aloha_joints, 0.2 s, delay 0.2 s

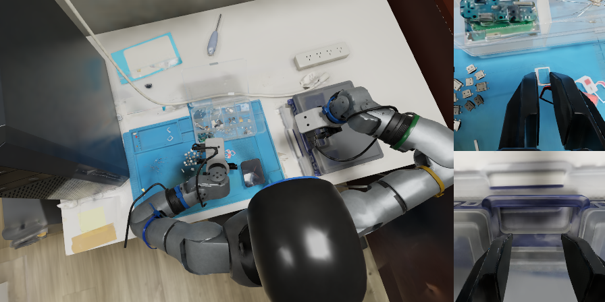R joints -78 -87 76 -26 24 37 67, 226 -202 79, -2 9 -100, 100 6 -2, 42. L joints -31 56 -58 -43 -94 19 79, 231 84 10, 66 -8 -74, -12 -99 0, 11. Camera 78 84 709, 21 -4 -98, -20 -98 0
[-0.541, 0.975, -1.004, -0.755, -1.636, 0.338, 1.373, 0.13, -1.368, -1.519, 1.318, -0.452, 0.422, 0.645, 1.171, 0.51]

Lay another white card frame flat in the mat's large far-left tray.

[-0.606, 0.997, -0.966, -0.831, -1.768, 0.350, 1.466, 0.00, -1.368, -1.519, 1.318, -0.452, 0.422, 0.645, 1.171, 0.50]
